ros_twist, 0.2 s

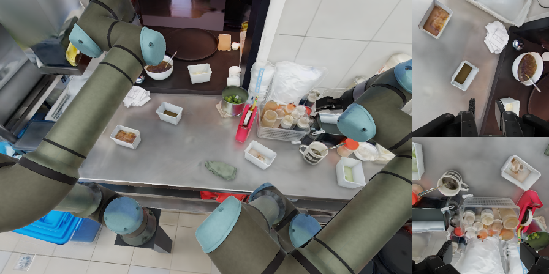R 369 -371 417, 47 0 -88, 2 100 1, 88. L 514 311 459, 38 0 -93, 89 29 36, 30. Camera -141 31 957, 55 3 -84, 9 -100 2

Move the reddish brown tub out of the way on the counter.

right_twist: {linear: {x: 0.000, y: 0.000, z: 0.000}, angular: {x: 0.00, y: 0.00, z: 0.00}}
right_gripper: {position: 0.088}
left_twist: {linear: {x: 0.339, y: -0.146, z: -0.045}, angular: {x: 0.02, y: 0.23, z: -0.01}}
left_gripper: {position: 0.030}
